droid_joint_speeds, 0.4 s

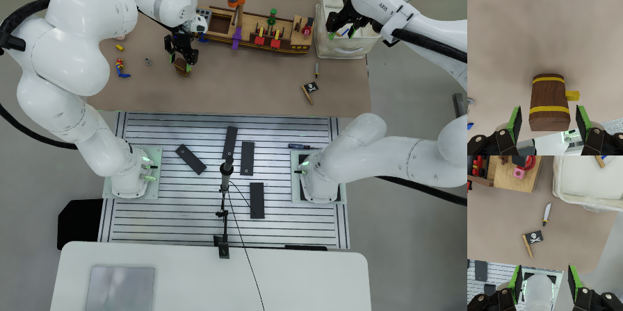R joints 50 -38 -35 -131 -21 96 16, 387 -380 253, 0 0 -100, 18 -98 0, 62. L joints -51 5 23 -125 -1 108 2, 382 199 54, -30 17 -94, -50 -87 0, 73. Camera -240 -26 1003, 25 0 -97, 3 -100 1

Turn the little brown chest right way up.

[0.00, 0.00, 0.00, 0.00, 0.00, 0.00, 0.00, 0.28, 0.01, -0.01, 0.00, -0.01, -0.01, 0.01, 0.02, 0.63]
